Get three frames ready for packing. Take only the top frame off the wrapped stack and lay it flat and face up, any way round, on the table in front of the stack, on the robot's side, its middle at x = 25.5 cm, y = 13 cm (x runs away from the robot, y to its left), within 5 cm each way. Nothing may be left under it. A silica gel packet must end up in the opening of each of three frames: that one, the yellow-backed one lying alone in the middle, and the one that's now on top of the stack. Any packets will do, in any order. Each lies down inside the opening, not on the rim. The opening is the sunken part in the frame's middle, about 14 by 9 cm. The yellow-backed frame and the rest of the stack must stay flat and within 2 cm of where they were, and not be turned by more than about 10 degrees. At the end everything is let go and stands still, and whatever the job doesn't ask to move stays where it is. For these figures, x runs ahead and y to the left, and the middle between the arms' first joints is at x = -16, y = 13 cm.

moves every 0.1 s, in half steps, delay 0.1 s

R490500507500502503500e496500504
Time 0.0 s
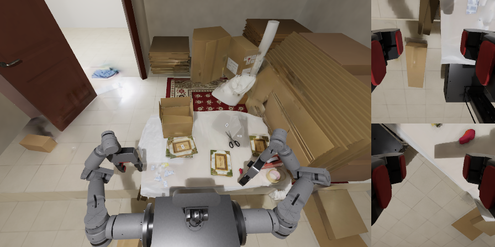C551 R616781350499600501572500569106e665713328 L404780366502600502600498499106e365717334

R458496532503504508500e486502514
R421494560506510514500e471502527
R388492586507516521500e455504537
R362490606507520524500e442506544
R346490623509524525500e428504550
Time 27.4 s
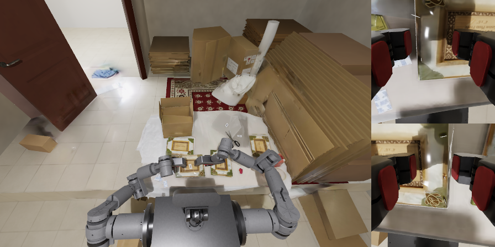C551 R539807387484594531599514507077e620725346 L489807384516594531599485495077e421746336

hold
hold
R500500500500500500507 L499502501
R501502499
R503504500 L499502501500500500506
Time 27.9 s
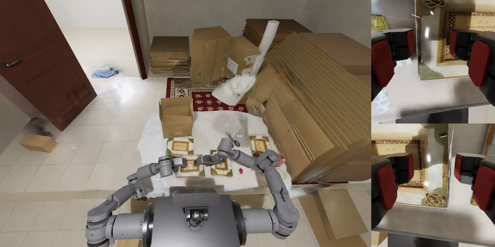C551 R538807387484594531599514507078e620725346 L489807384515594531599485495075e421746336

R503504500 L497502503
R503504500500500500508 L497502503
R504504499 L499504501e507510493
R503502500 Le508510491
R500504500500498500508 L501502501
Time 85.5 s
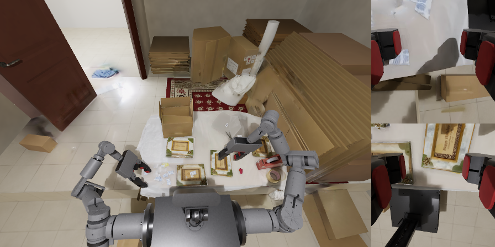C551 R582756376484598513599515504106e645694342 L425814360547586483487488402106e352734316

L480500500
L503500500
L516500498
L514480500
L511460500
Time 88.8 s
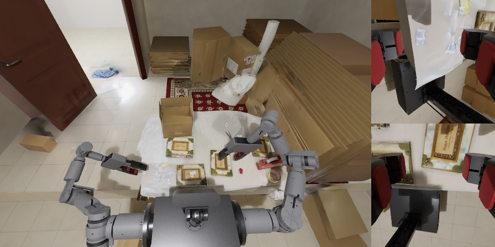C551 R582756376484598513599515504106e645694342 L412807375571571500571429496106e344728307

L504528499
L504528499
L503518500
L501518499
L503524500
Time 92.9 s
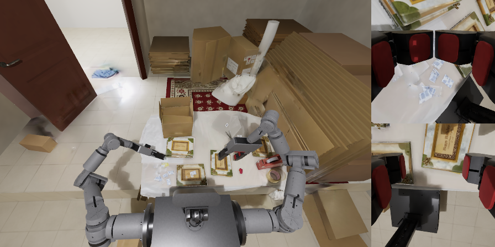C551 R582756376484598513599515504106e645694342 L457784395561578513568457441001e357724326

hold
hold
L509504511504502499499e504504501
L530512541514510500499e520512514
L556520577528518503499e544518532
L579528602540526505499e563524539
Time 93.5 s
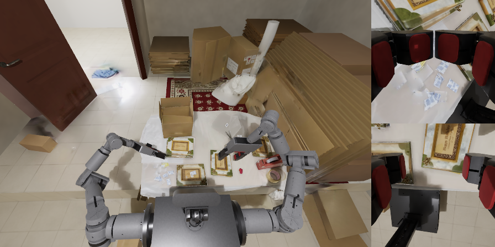C551 R582756376484598513599515504106e645694342 L460787401561577516565462434001e361725328

L596530614548532508499e575524543
L603532612552534512499e582520542
L604524599552536515499e584516537
L600514584550534518499e581512532
L580506561541528515499e565508522
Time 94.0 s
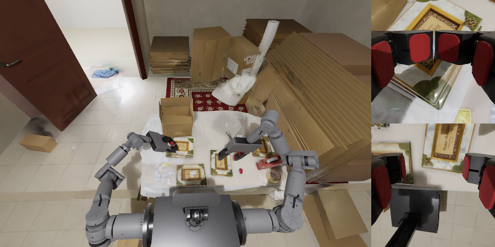C551 R582756376484598513599515504106e645694342 L484794426561573530544499410001e379730338

L550502535526518508499e537504511
L521500513509506503499e516500504
L503500503
hold
hold
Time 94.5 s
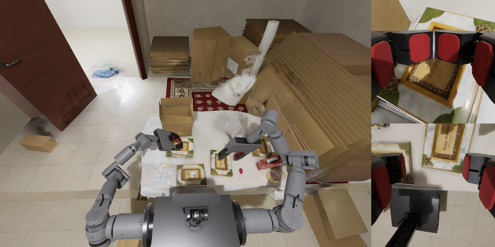C551 R582756376484598513599515504106e645694342 L495794435561571536531520407001e388732341

hold
L500512503
L499524504
L499528504
L499526504
L499520504
L500506500500500500516
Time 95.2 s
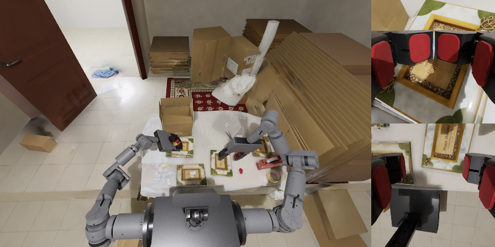C551 R582756376484598513599515504106e645694342 L495800436561571536531520407001e388733340

L503496494500500500516
L504494490500500500515
L506490486
L505484483500500500517
L505482483500500500514
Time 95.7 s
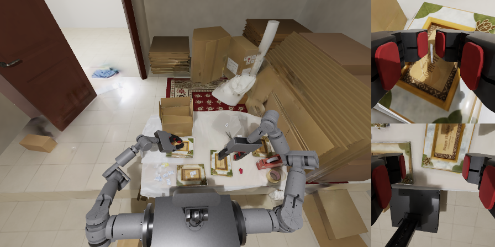C551 R582756376484598513599515504106e645694342 L496798434561570536531520407026e388734340

L505470483
L504458484500500500506
L503428491500500500540
L501400499500500500540
L500438500500500500540
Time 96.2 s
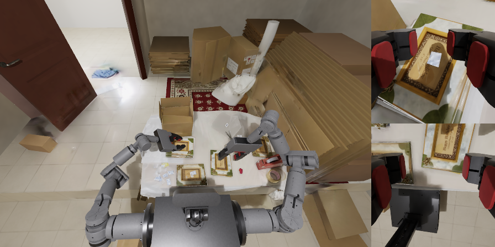C551 R582756376484598513599515504106e645694342 L497786430560571536531520407069e386730341

L501482501500500500530e507500501
L499504499499500501511e507508499
hold
hold
hold
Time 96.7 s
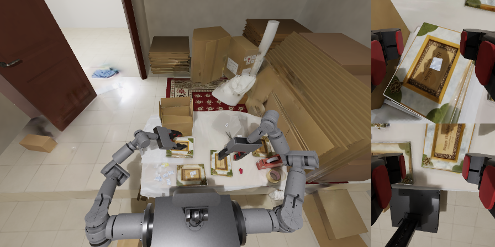C551 R582756376484598513599515504106e645694342 L497781430561571535531520407106e387727342

hold
L493506479499504501500e493506496
L475522425490512504500e476512488
L452538360480520512500e459514479
L429548318478528517500e447516474
L415546307480532520500e445516468
L418532333483530517500e454512472
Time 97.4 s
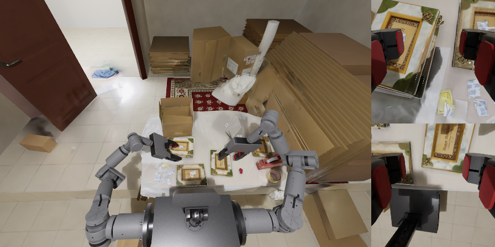C551 R582756376484598513599515504106e645694342 L485788399558580516513510401106e379730338

L442520393489520511500e472508480
L477510458496506504500e489504492
L496502493
hold
hold
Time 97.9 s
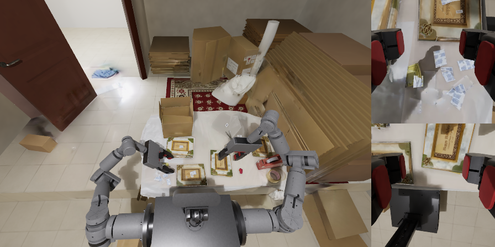C551 R582756376484598513599515504106e645694342 L475792380553585504501504400106e373732334

hold
L489512489500504503500e499502499
L463540458494516509500e499512493
L436568423486530511500e497520489
L420576393480538512500e494526483
L420566382480540509500e494528480
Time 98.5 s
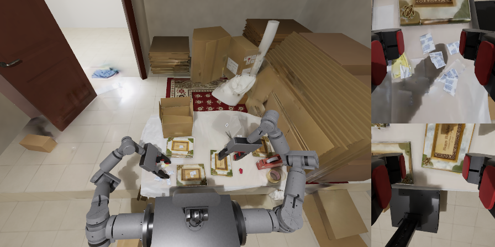C551 R582756376484598513599515504106e645694342 L468799373549587495489500401106e372734333

L432548395483536503500e493526482
L458528431489522500500e496516487
L483510472494508500500e499506496
L496502496
hold
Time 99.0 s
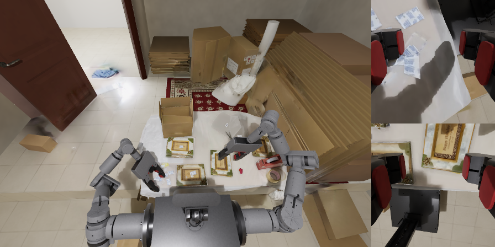C551 R582756376484598513599515504106e645694342 L453811351541587472465486407106e371739329

hold
hold
L497508500
L496518501501502501500
L496514501
L500506500
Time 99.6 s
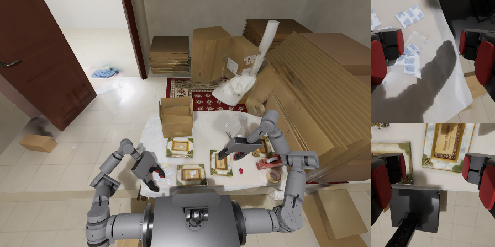C551 R582756376484598513599515504106e645694342 L453812351541587472465487407106e371739329

hold
L499502499
L499504499
hold
L496502501
L493502501
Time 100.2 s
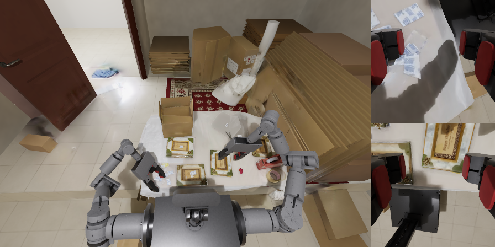C551 R582756376484598513599515504106e645694342 L453813351541587472464487408106e371740329

L490500502
L486500503
L484502504
L486502503
L486502503
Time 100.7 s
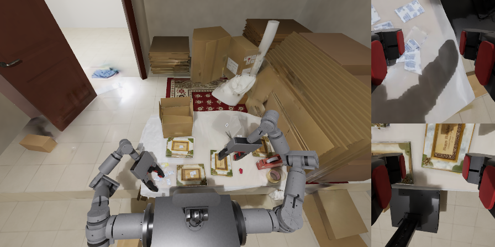C551 R582756376484598513599515504106e645694342 L450813352541587472464488408106e369739328

L486500503500502500500
L487502502
L490502502
L490502502
L490502502
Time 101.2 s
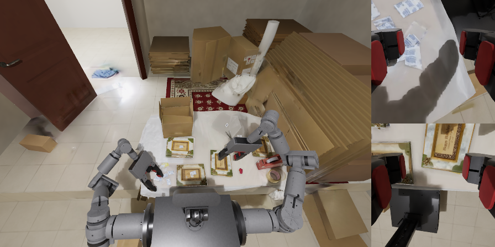C551 R582756376484598513599515504106e645694342 L448813352542587472462488408106e368739328

L492502503499500501500
L492502503
L490502502
L492502500
L493502501
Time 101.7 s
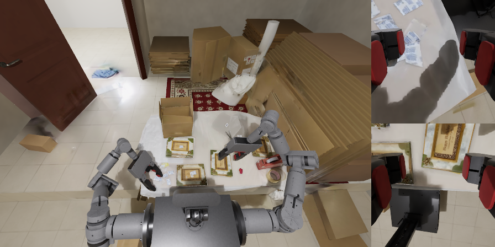C551 R582756376484598513599515504106e645694342 L446813353542586471461488409106e368738328

L493502501
L493502501
L490502502
L490502502499500501500
L493502501
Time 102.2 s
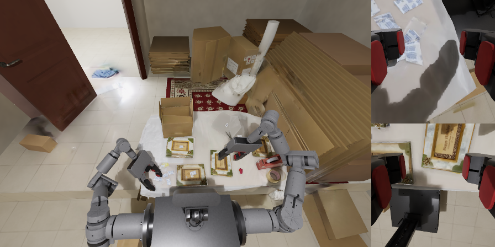C551 R582756376484598513599515504106e645694342 L445813353542586471461489409106e368738328

L493502501
L490502502
L490502502
L493502501
L494502500
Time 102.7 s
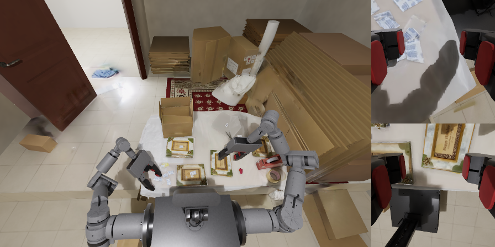C551 R582756376484598513599515504106e645694342 L444813354542586471460489409106e368737328

L494502500
L497502500
hold
L500500500500500500500
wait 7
L499500496499500501500
L499500493499502504500
L494500494499504504500
L489502497499504501500
L482502502500504500500
L476502504499504501500
